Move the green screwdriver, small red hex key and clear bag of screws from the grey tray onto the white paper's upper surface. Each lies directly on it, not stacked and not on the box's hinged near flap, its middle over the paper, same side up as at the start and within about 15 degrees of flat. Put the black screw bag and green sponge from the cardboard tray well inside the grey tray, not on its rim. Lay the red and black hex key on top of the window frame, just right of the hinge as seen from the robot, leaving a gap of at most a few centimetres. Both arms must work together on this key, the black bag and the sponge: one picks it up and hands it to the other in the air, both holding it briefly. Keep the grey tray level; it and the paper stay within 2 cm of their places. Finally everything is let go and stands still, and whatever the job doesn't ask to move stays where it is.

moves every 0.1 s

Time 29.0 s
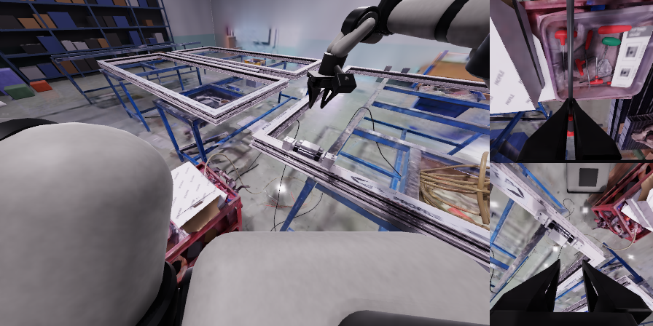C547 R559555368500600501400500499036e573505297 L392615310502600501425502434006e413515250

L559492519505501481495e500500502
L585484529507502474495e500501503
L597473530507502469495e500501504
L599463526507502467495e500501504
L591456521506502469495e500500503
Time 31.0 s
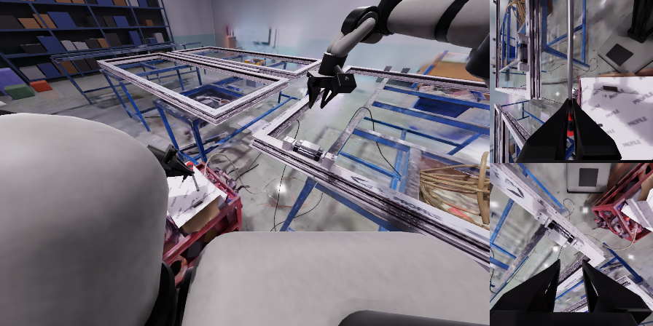C547 R559555368500600501400500499036e573505297 L458590325572569511449563442006e413517253

L550482505499501481495e498510513
L590464505496503465495e498519524
L611449500492504456495e500526533
L602443495488504457495e503526535
L578443495488504464495e506521531
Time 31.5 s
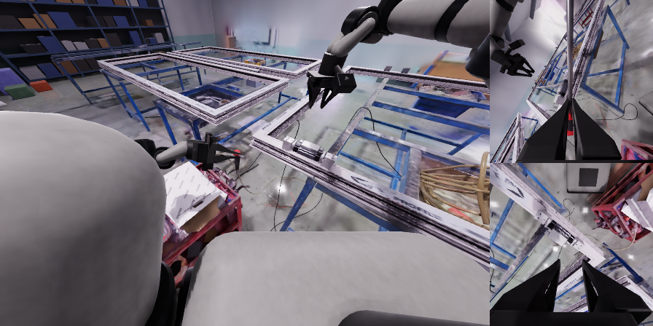C547 R559555368500600501400500499036e573505297 L500569326599514503492574434006e413526264

L546463495491503478495e505513521
L519485497496501491495e503505509
L504497500
hold
hold
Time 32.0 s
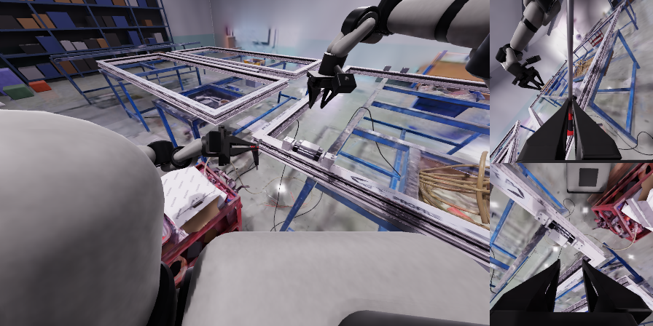C547 R559555368500600501400500499036e573505297 L508563325600500501500571430006e414529268

hold
hold
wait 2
R499501499499500501500e501500500
R495506496498500504500e505502500
R490515492495501509500e512506500
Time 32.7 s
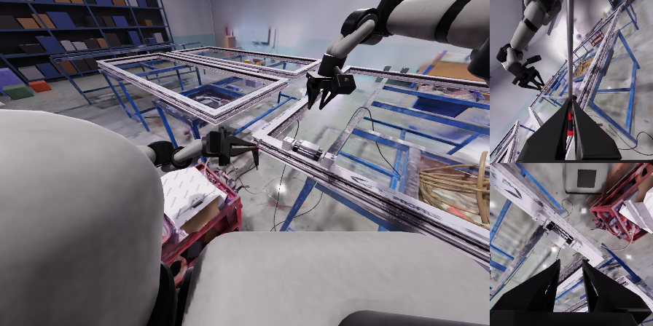C547 R557557367496600500400496498036e575506297 L509563325600500501501571430006e414529268

R487523487492501514500e517511500
R483528483489503518500e522515500
R479529479488504521500e526517498
R475528475487505524500e528519495
R476525473486507525500e530520493
